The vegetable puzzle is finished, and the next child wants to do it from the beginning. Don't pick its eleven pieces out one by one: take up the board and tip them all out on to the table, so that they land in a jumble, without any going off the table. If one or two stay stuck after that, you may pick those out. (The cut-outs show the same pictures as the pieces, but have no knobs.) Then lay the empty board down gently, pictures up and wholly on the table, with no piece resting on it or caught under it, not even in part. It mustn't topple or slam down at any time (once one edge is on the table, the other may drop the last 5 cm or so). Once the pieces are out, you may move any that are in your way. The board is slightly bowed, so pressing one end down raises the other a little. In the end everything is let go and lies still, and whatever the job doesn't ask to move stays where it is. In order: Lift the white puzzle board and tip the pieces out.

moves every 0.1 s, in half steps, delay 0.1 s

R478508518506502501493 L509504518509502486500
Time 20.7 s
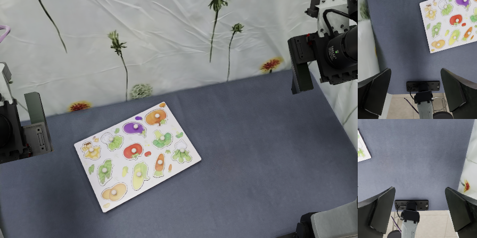C560 R569630346488590543597500526087 L428630308488588545597500526087

R454516534511506504493 L518508534518504473500
R410540541511502506482 L521524547526502454500
R383554544510502510486 L526534554530502441500
R368562538508500510478 L523540556532500433500
R366566538506500511486 L525538558534500433500
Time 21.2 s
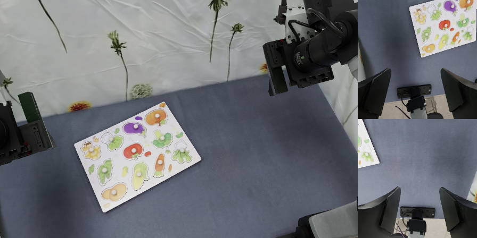C560 R554638349484589543595502531065 L428636312503586551594480528087

R366574538504500511478 L525538560534500433500
R368584538502500511486 L523540560534500433500
R368588537500500508479 L519542559536500434500
R368586537502498509487 L515544556536500434500
R370590537502498509480 L513548558540502435500
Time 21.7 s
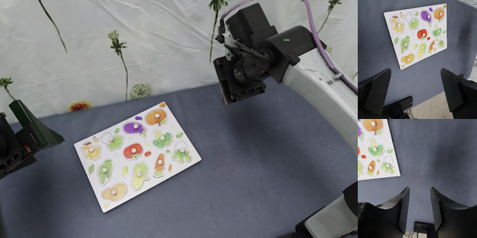C560 R527655353477589539592507538032 L429649319530572562578444528087

R373596533502498509487 L511550557541502437500
R380604531502498509484 L510568551539500439500
R384610528502498509491 L509580547535500440500
R410608521501498504493 L512586531525500448500
R432604515500500502500 L513584519517500457500
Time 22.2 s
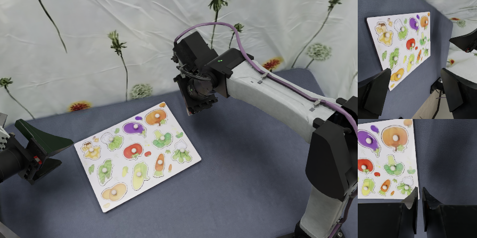C560 R504677356472590535589511543006 L431670326549549572551417523087

R467586503496500497495 L515558505509500467500
R489572492495502495500 L517538495504500472500
R500546492497502495500 L515508495504502480500
R499526494 L513494497506502483500
R496514497 L511486498505502485500
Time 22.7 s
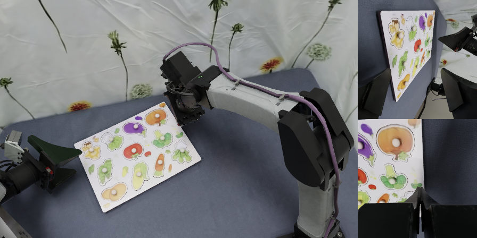C560 R499690356473591531589511544000 L432684326554543572539411524087

R496514497 L511486498505502485500
R499514496 L511486496503502484500
R499516494 L511486496503502484500
R501514494 L511488496503502486500
R501512496 L509490496502502488500
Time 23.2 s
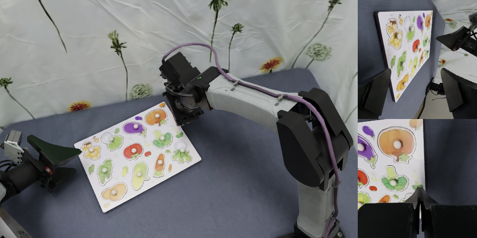C560 R498691356473591532589511544000 L433683326555541573537410523087

R502506500 L507492497502500492500
L505496497
L503500496
hold
hold
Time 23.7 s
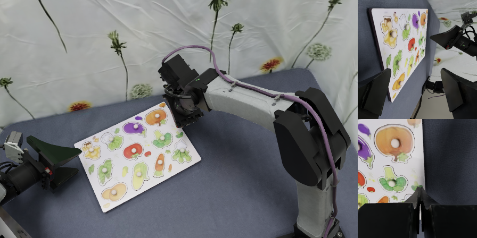C560 R499692356474591532589510543000 L434682326557537573533408522087

hold
R493510503502500502500 L498512502503500505500
R489524506503500505500 L496522501505498507500
R491532504 L496530501505498505500
R496538497500500500500 L496532501503498505500
R496528497 L493530505
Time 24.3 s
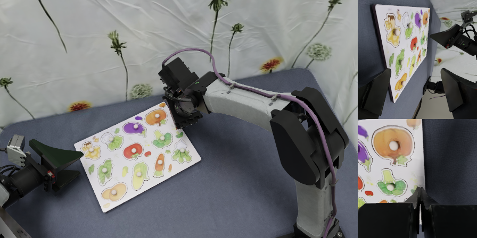C560 R498696356474591532590511543000 L434685325557537573533408522087

R496520499 L495528505
R496516499 L494524507
R496518499 L494524507502500502500
R498524500 L496520507
R498528500502500502500 L500518508
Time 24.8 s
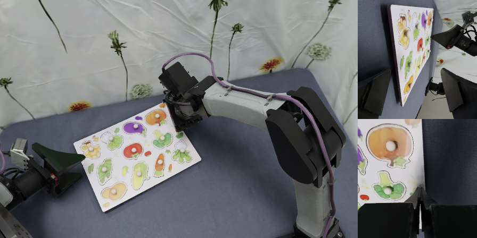C560 R498698356474591533590511543000 L434689325556537574532408522087

R499538496 L502512509
R501550494 L507508507500500502500
R506560489496500497500 L509508508
R512568482493500494500 L511506506
R514568482493500494500 L509506506
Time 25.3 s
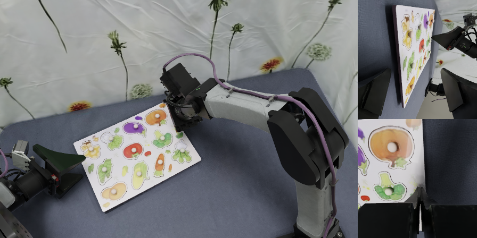C560 R498698356472589535589512543000 L435691325556537574531408523087

R514568482491500492500 L507504507
R514568482491500492500 L507504507499502506500
R514568482489500492500 L507504506499504506500
R514568482489500492500 L505504505501502506500
R514568482489500492500 L501504504501502506500
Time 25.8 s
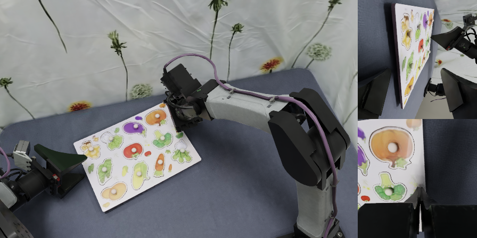C560 R498698356471589536589512543000 L436691325557536574530407523087

R514568482489500492500 L497504504
R514568482489500492500 L497504504
R514568482489500492500 L497504504
R514568480489500492500 L497504504
R514568480489500492500 L497504504
R514568480489500492500 L497504504
R514568480489500492500 L498502512503498507500
R514568480489500492500 L498500522504496509500
R514568480489500492500 L509500526504496509500
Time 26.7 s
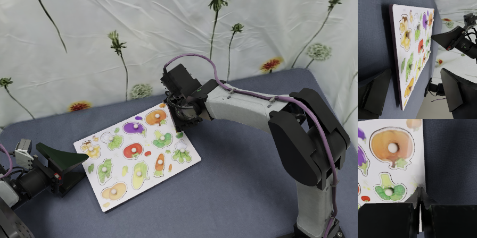C560 R498698356471589536589512543000 L436691326557536574531408522086

R514568480489500492500 L519500526503496507500
R514568480489498492500 L526500522
R514568480489498492500 L527500518498496502500
R514568480489500492500 L524502511496496497500
R514568480489500492500 L527502506495500495500
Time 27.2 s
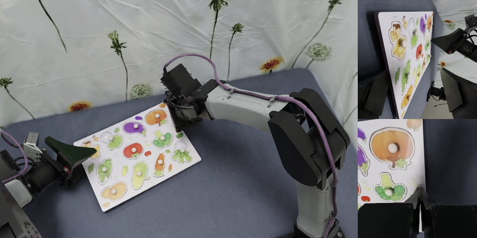C560 R498698357471589536589512543000 L440691330555537575534408520086

R514568480490498490500 L525496499498502491483
R517570479488498489500 L518490491498504487483
R532574464481498484500 L513482488503504484472
R545580448474498476500 L508474491508506481482
R557506440471498472514 L506470489508506479471
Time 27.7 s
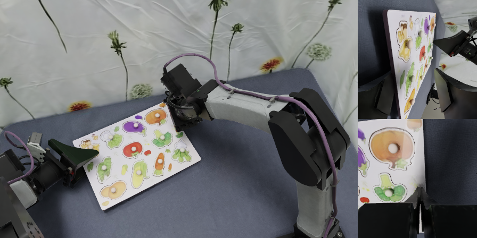C560 R497698357470588536589512543000 L441692331553539575535409523059

R568432436468498469506 L504468489511506478481
R592372441477500473509 L504466489513508476471
R597316463497502487500 L500468490513506476482
R618286471513502498518 L498472489511506476471
R637282477522504502514 L497478487511504478482
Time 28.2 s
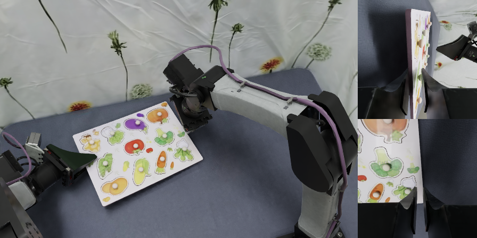C560 R509680350479593529591507541015 L442689330556533576529406519010

R655306468520502500523 L498482487506504479491
R664330458517500497516 L496496489502502488493
R667348450515498497525 L496496489500500490494
R664354444515496499516 L498490489500500490494
R661356441518494504526 L498482487500500488494
